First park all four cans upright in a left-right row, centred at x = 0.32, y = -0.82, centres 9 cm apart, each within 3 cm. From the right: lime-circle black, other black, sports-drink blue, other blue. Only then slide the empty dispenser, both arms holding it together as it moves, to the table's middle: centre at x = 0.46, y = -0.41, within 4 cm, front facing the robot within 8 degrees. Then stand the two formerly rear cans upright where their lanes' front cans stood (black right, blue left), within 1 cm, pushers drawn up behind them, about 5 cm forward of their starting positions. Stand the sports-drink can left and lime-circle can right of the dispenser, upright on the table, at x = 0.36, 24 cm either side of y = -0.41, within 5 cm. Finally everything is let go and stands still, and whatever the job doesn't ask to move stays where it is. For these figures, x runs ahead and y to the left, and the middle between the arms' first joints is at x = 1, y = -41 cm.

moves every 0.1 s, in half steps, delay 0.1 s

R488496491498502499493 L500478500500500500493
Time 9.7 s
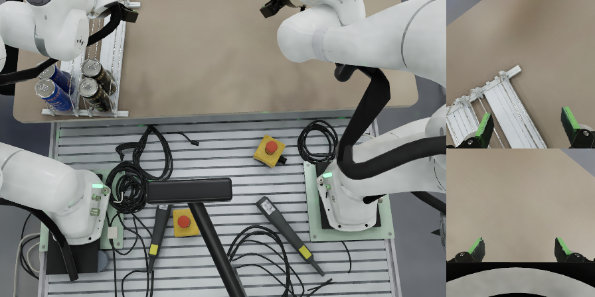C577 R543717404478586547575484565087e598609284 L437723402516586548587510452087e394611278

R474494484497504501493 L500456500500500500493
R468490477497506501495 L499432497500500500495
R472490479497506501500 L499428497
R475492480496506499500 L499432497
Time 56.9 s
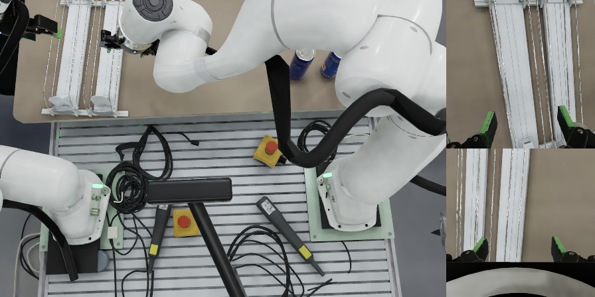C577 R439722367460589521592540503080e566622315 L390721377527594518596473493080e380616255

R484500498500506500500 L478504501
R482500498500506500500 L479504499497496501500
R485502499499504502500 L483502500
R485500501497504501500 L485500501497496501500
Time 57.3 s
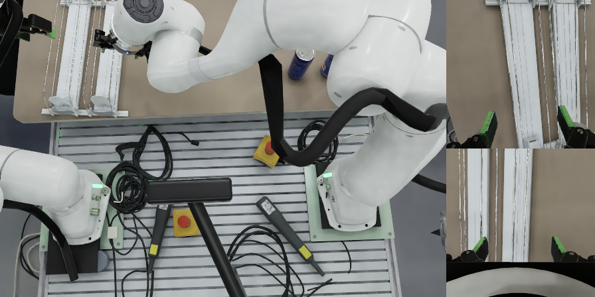C577 R436722366461589522591540500080e563623316 L386722378527595518596474495080e380615256

R485500501498504499500 L483502500
R485500499498504499500 L483502500
R492498499 L489502500
L496502500
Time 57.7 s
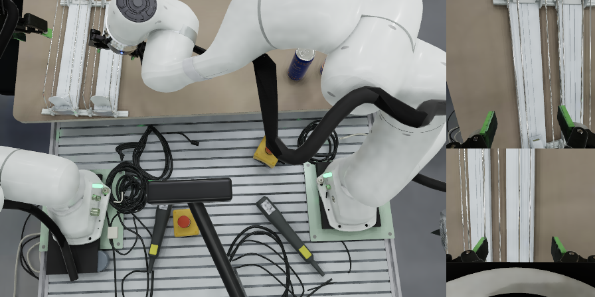C577 R434723366461590521591540497080e562624317 L384722378526595518596474496080e381615257

hold
hold
hold
R492514504502500501464 L503516503497500501464
R487528506502500501464 L506530507498500499464
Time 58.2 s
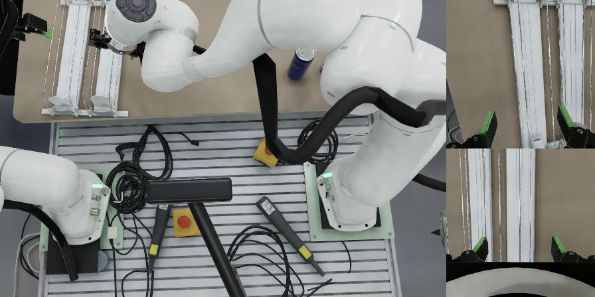C577 R434723366461589522591540497077e561625317 L384723378526595517596474497077e381615258

R481538510500502500466 L511540510500500500466
R483532511500502500475 L511536510501500498475
R486522510500500500484 L509528505500498500484
R490520505500500500494 L506520507500500500493
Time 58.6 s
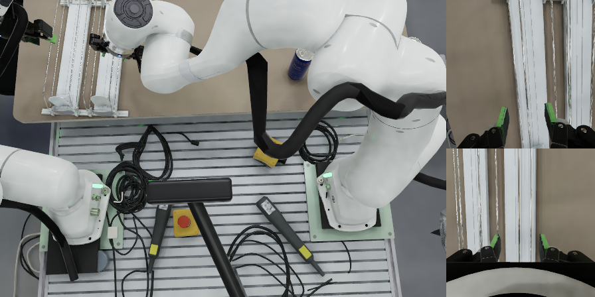C577 R431730368461590522591540497043e558629319 L386730379526595516597474497042e381613264

R492516505 L507516505
R492514505 L507514505
R492512504 L503516503
R492514505 L505516504
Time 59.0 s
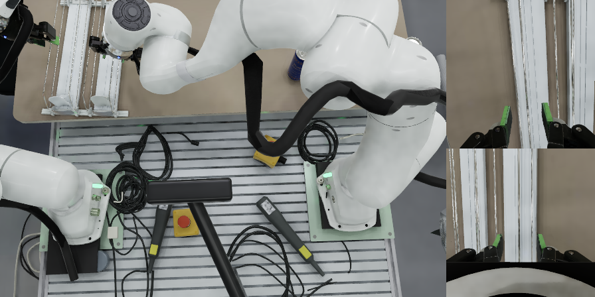C577 R430733369462590522592540496044e556631321 L387733380526595516597474496042e381613267

R492514505 L505514504
R494510504 L505510504
R497504501 L501504503
hold
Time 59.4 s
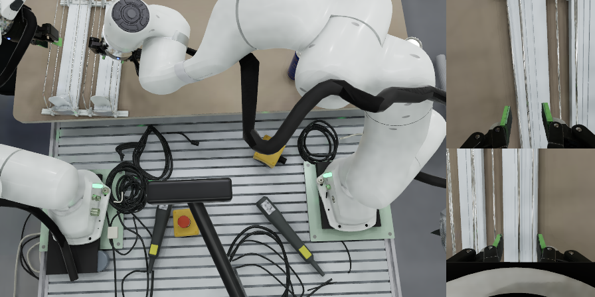C577 R429735369461590522591540496044e554632321 L387735380526595516597474496042e381613269

hold
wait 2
R499498502500500500460 L502500501501498498460
R500498500500500500460 L500500500500498500460
R500500500500500500460 L500500500500500500460
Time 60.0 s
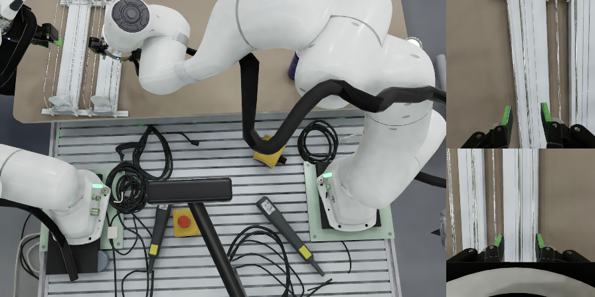C577 R428735369461589522591540496032e554632321 L387735380526595516596474497031e381613269

R500500500500500500468 L500500500500500500469
R500500500500500500477 L500500500500500500478
R500500500500500500486 L500500500500500500486
R502500501500500500495 L498500499500500500495
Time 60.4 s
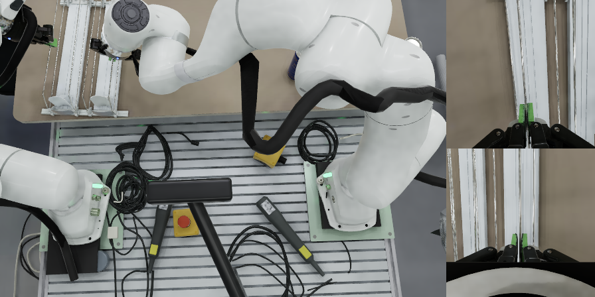C577 R428735369461589522591541497004e554632321 L388735380527595516596474497004e381613269

R502500501500500500495 L496500499500500500495
R504496500 L500496500500500500495
R506492500 L502492501
R518492502 L512492502
R528492506 L521492506
R541496511 L535494509502498501495
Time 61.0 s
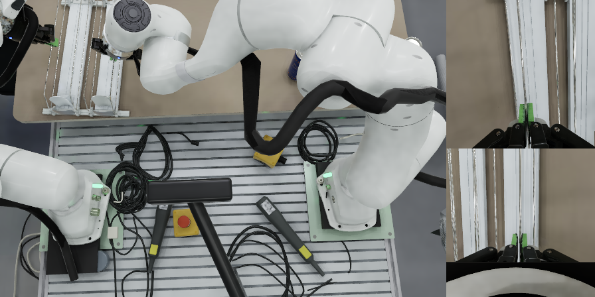C577 R431734370461589522591541497004e556630321 L390734381527595516596474497004e381613269

R548496514500498500495 L543496511
R561498514 L555496514
R569496515 L563496515500498500495
R573496516500498500495 L568498517
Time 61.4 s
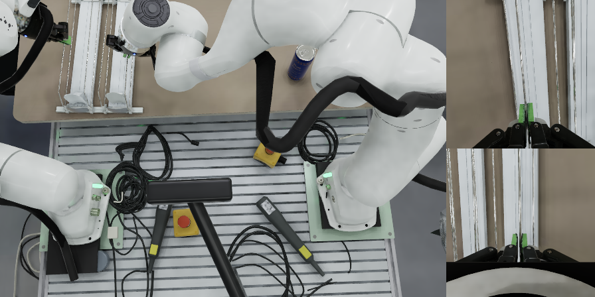C577 R442734372461589522591540497004e562626320 L401734382526595517596474498004e382612271

R571496516 L566496518
R567494514499496502495 L564496517500498500495
R567494514 L564496517
R569494515 L566496518502496501495
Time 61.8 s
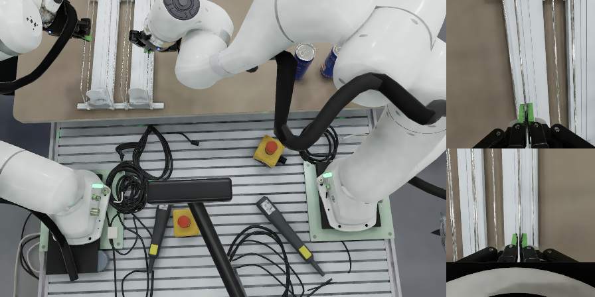C577 R456734376461589521591541499004e570621317 L415734385526595516597474499004e385611275

R568496512 L564498517
R568496512500498500495 L564496517
R569494515 L564496517
R568494517500496500495 L565496520501498498495
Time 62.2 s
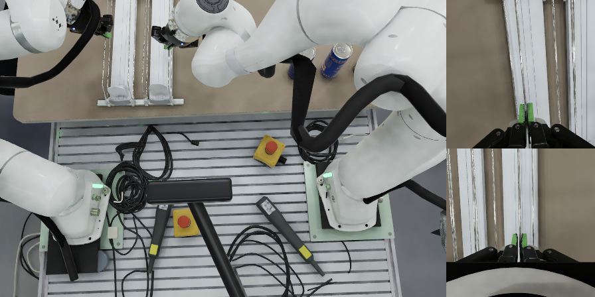C577 R470734379461589521591540500004e576617314 L429734388525595517597474500004e389611280

R569496515 L564498517
R567496514 L564496517500496500495
R569496515 L564496517
R569496515500498500495 L566496518
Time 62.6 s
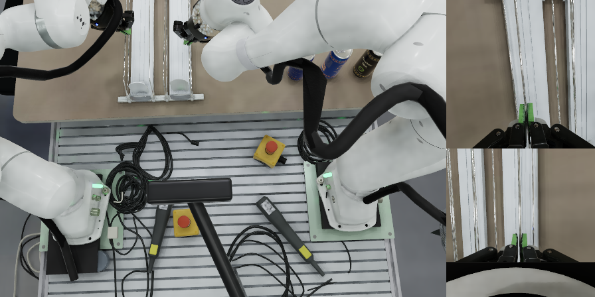C577 R484734382460590520592540501004e581614309 L443734390525595517597474502004e394611286

R569496515500496500495 L563496519502498501495
R567496514 L563496519
R567496514 L564496517502498501495
R540496506 L536498513
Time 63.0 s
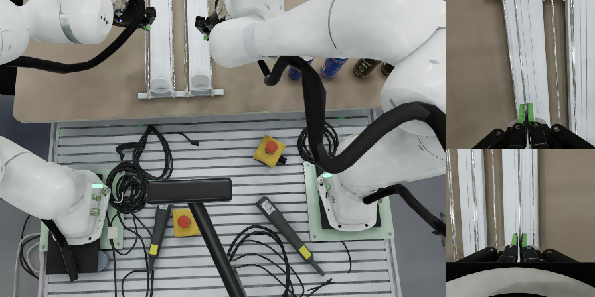C577 R498734385460590519592540502004e584612303 L457734393525595518597474503004e399612291

R536496507502498501495 L532496512
R535496509 L530496511500498500495
R547496511 L542496513
R530498507 L524498511
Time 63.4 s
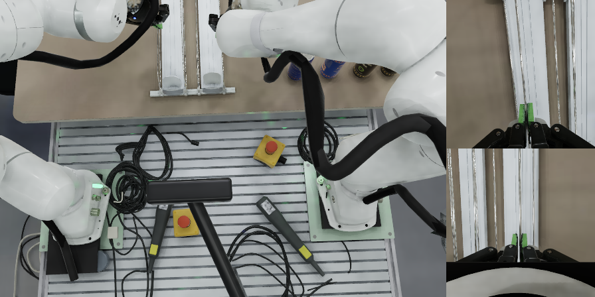C577 R506734387460590520591540503004e584611299 L465734394525595518596474503004e402612294

R518496504500498500495 L512496507
R519496505 L512496507
R525496507 L521496508502498501495
R521498506 L518496509
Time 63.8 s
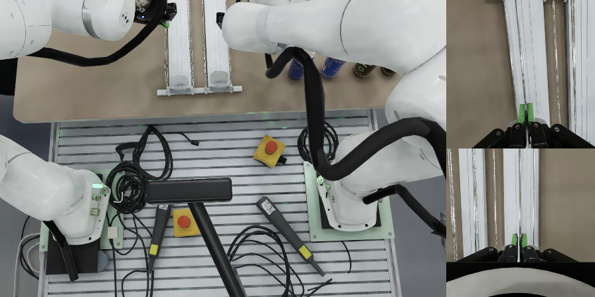C577 R510734388460590519591540503004e585611298 L468734395525595518596474504004e403613296

R516498504 L511496506
R516496504 L511496506
R518496504 L512496507
R518498504 L512496507
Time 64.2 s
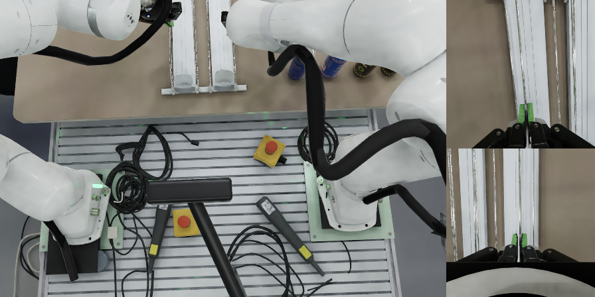C577 R512734388460590519591540503004e586611297 L471734396525595518596474504004e405613297

R512498502 L507496505
R508498503 L503496503
R504496501 L499496504
R504496501 L499496504
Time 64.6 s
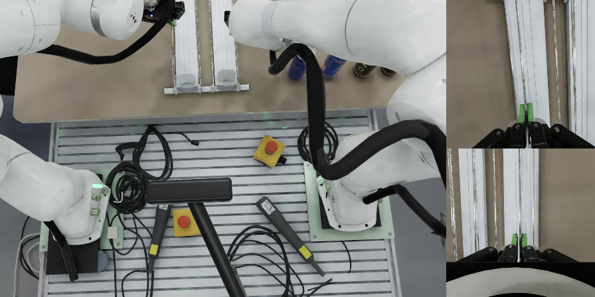C577 R514734389460590519591540503004e586611296 L472734396525595518597474504004e405613298

R504496501 L499496504
R504496501 L499496504
L499498502
L497498501
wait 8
R502500501500498500540 L497500501500498500540
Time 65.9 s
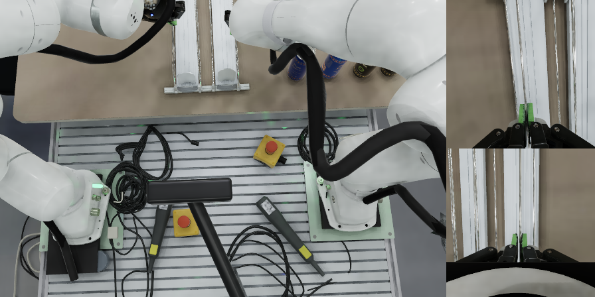C577 R514733389460589519591540503004e586611296 L472734396525595519597474504004e405613298

R502500501500498500540 L497498501500498500540
R502500501499500502540 L498498499500500500540
R494500498499500502540 L507502492498502499540
R496478499500500500540 L505482493498500499540
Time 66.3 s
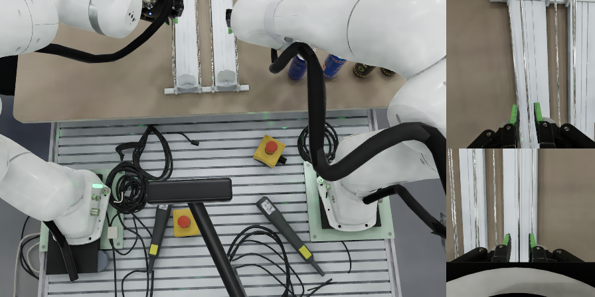C577 R514733389459589519591541504031e586610293 L472733397524595519597474504031e404613297

R503456499500500500540 L497458497500500500540
R515422495500500500540 L508430490500500500540
R527408491500500500532 L516422485500500500533
R535430492504488495523 L529448485504512500524
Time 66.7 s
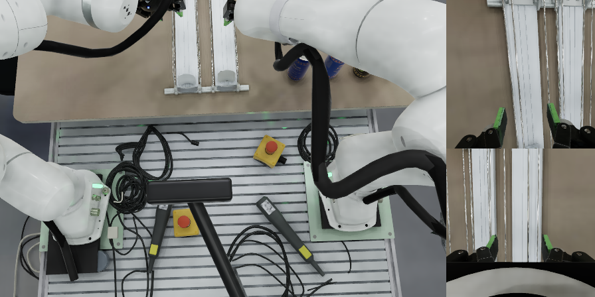C577 R517719389459589520591541504065e588610285 L473721395525595519596474504064e402612292

R537464492507478492515 L530476488508522501516
R541490498510472491506 L542498485511528500507
R542488496512468490500 L557494483512532496500
R547484489512468490500 L565492479512532496500
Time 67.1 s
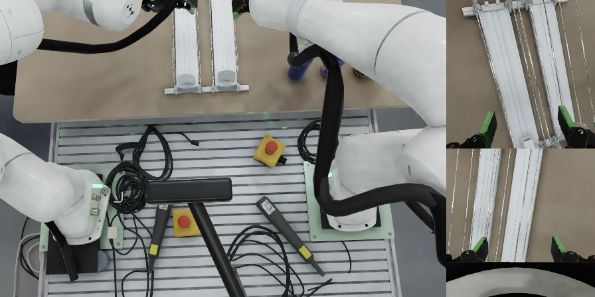C577 R525713388461590519591533526080e590611275 L482717392529593521595474482080e401611290

R550488491512468490500 L565494481512530496500
R556490493512468490500 L565494481513530499500
R553490494512468490500 L567494480511532498500
R552488492512468490500 L565492481511532498500
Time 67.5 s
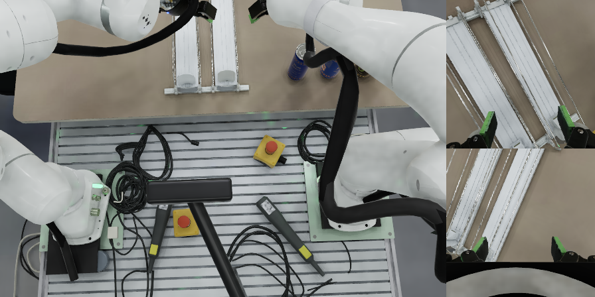C577 R536711386464591519584523550080e593612269 L495716387535591522588476458080e404612291

R552490492512468492500 L566492484512532496500
R555490490512466492500 L566492482514530497500
R555492490512466490500 L567494480511530498500
R555492488514468490500 L567492480511530498500
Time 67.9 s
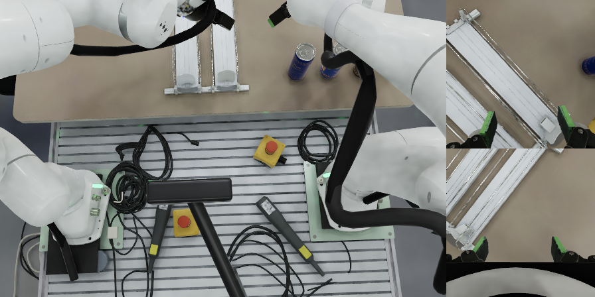C577 R547709385466592519570511571080e597613263 L509714383542588522575480437080e407613293

R555494488514468490500 L565492481511532498500
R561496484511468493500 L565494481512532496500
R563494485508470495500 L567494480512532496500
R566496484504472501500 L567492480512530496500
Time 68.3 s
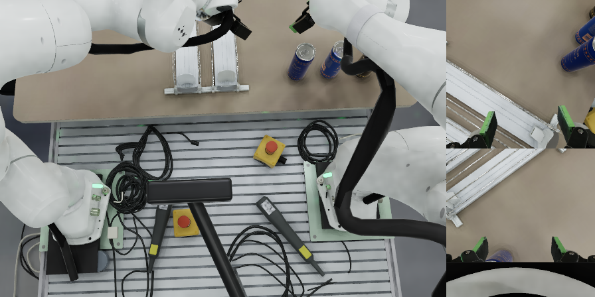C577 R559707382467592520552500585080e601615257 L522712379548586519557486419080e412614295

R565498481500474504500 L567492480511530498500
R567500480500474506500 L564492483513532499500
R568498478502476505500 L562494482513532499500
R567500476500476504500 L553494483511532498500
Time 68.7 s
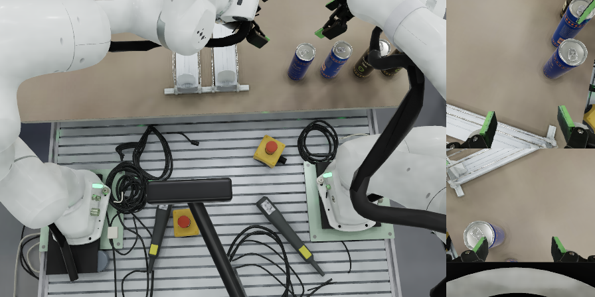C577 R573707378461591514535501594080e606617253 L535711375553583516536495407080e416616298

R567502476500476504500 L546494485511532498500
R565504479500476504500 L550496486507520498500
R567502480500476504500 L557496483503508499500
R566502477500476504500 L566498477
